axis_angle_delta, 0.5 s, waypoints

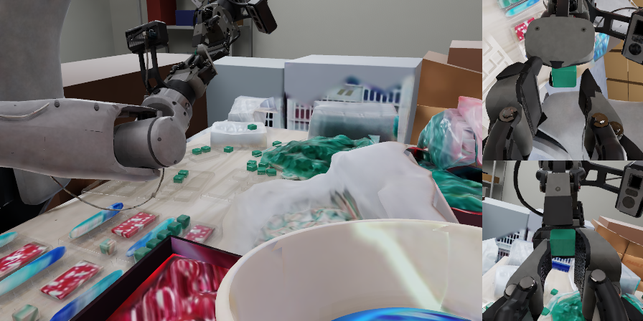R 322 125 272, 0 90 44, 95 -14 27, 19. L 320 140 282, 3 -86 -52, -30 -50 81, 28. Camera 627 -610 352, -28 90 -34, 96 30 -1

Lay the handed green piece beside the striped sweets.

right position: 1.9 -3.1 -1.8; rotation: -0.60 0.56 -0.57 5.7; gripper: 0.0
left position: 0.4 4.2 0.6; rotation: 0.96 -0.13 -0.25 3.3; gripper: 2.9
